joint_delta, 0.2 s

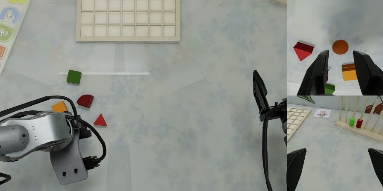R joints 5 -16 -24 -34 17 34 30, 275 -232 110, 93 19 -32, 20 -98 -1, 82. L joints -85 79 -108 -40 27 4 -58, 162 150 28, 2 2 -100, -28 96 1, 32. Camera 151 5 686, 13 1 -99, 3 -100 0

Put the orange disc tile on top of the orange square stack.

L520487496508506536517498
